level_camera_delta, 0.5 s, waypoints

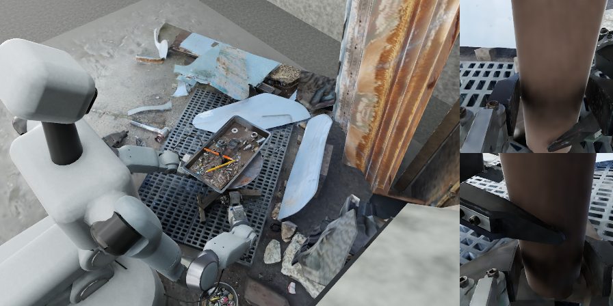R 19 1397 834, -19 31 93, 98 1 20, 48. L 26 1358 828, 94 25 -25, -26 0 -97, 48. Camera 1466, 1 80 60, 100 -2 0

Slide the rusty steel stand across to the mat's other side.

R481487514502497500456 L495489513500499499457
